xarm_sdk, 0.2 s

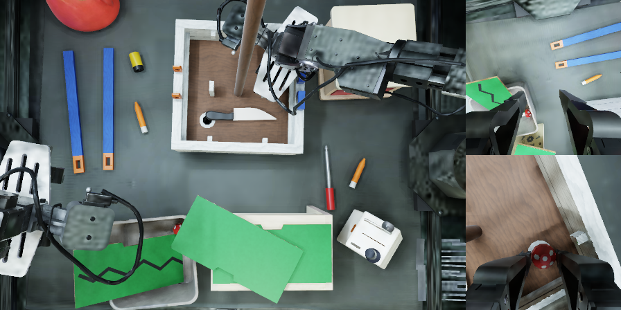R 196 -88 62, 22 14 -97, 88 -46 13, 28. L -48 244 208, 0 1 -100, 99 -17 0, 42. Camera -2 3 701, 3 -3 -100, 0 -100 3
right.set_servo_cartesian([195.7, -87.9, 61.9, 172.1, -12.8, 64.2])
right.set_gripper_position(369)
left.set_servo_cartesian([-48.5, 244.3, 208.2, -179.8, -0.5, 80.4])
left.set_gripper_position(556)

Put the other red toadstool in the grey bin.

right.set_servo_cartesian([197.6, -87.3, 76.3, 172.0, -12.8, 64.1])
right.set_gripper_position(230)
left.set_servo_cartesian([-19.0, 240.2, 221.5, -179.6, -0.2, 87.8])
left.set_gripper_position(563)
